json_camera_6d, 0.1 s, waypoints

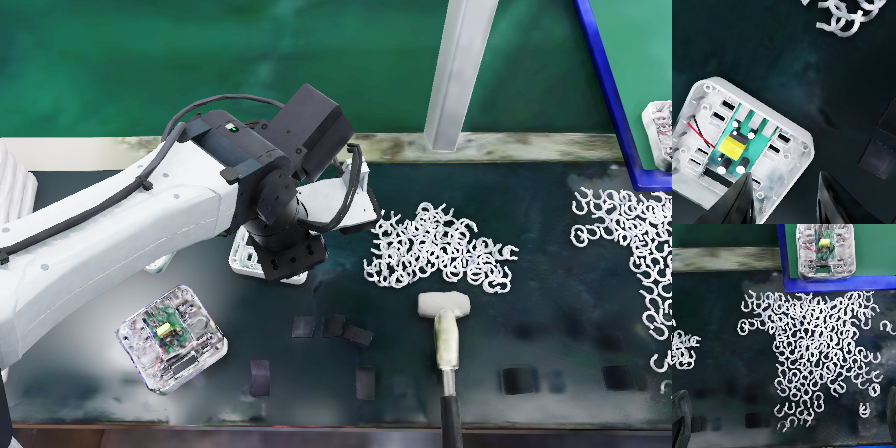R 379 -56 466, 4 -4 100, 100 1 -4, 98. L -45 26 687, 13 29 95, 36 88 -32, 33. Camera 712, -2 -43 -90
{"right": {"position": [0.379, -0.056, 0.466], "rotation": [0.006, -0.999, -0.043, 0.999, 0.008, -0.037], "gripper": 0.098}, "left": {"position": [-0.045, 0.026, 0.687], "rotation": [0.923, -0.384, -0.006, 0.363, 0.875, -0.320], "gripper": 0.033}}

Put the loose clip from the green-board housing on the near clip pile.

{"right": {"position": [0.379, -0.056, 0.466], "rotation": [0.006, -0.999, -0.043, 0.999, 0.007, -0.037], "gripper": 0.098}, "left": {"position": [-0.095, 0.054, 0.680], "rotation": [0.879, -0.461, 0.121, 0.472, 0.805, -0.360], "gripper": 0.034}}
